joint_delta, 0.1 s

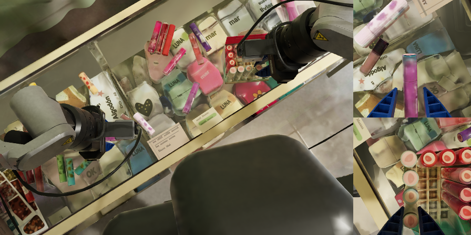R joints -57 -83 54 -115 84 -67 52, 341 -221 77, 5 30 -95, 99 -14 1, 16. L joints -59 79 -69 -126 -97 -61 -51, 270 175 16, -3 -26 -97, -99 16 -1, 31. Camera 106 40 950, 18 -4 -98, -23 -97 0

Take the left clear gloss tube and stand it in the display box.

R471526511495526466538484 L503497498503496502501501
